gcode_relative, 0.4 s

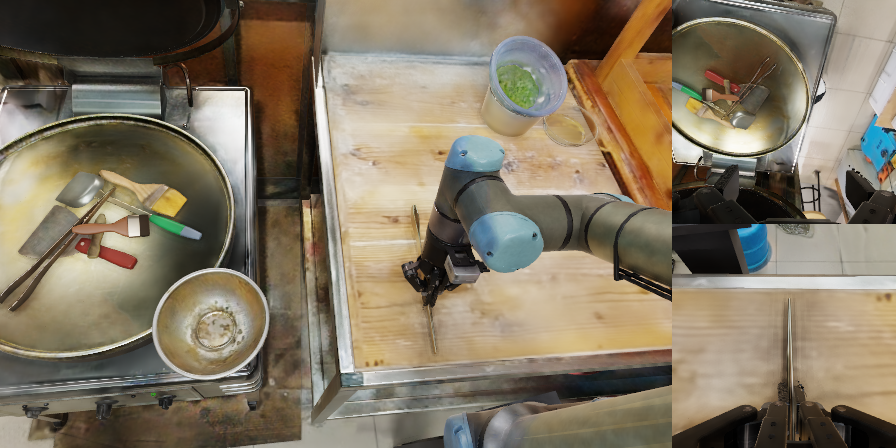R 283 -315 87, -34 5 -94, 15 99 0, 6. L 376 476 493, 50 1 -87, -1 100 0, 87. Camera 79 1 830, 45 -21 -87, -23 -97 12

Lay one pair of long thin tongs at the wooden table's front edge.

T1 G91 G1 X0.1 Y-0.1 Z-2.6 A0.0 B0.0 C0.0 S0.5
T2 G91 G1 X0.0 Y0.0 Z0.0 A0.0 B0.0 C0.0 S87.6
